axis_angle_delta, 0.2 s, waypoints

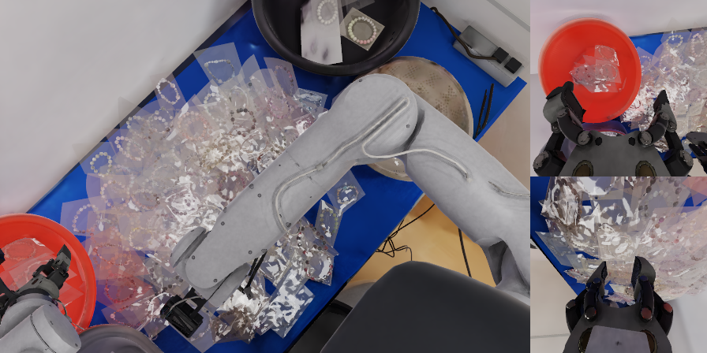R 357 27 102, 8 -2 -100, 100 4 8, 45. L 568 243 195, 58 -8 -81, -13 -99 0, 121. Camera 239 21 1128, 15 -17 -97, -75 -66 0

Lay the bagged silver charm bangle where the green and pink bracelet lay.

right position: -0.1 0.0 -0.5; rotation: 0.99 -0.11 0.04 0.5; gripper: 8.5
